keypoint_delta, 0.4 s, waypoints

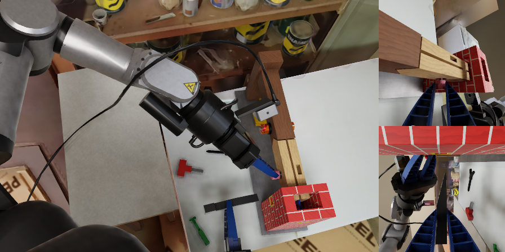R 80 671 106, -6 1 100, -1 100 -1, 16. L 174 647 178, 74 48 -47, 8 -76 -65, 17. Camera 775, 0 91 41, 100 0 0

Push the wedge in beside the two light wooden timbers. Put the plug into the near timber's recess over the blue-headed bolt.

R500500500500516500500484500 L504501500499511511502485489
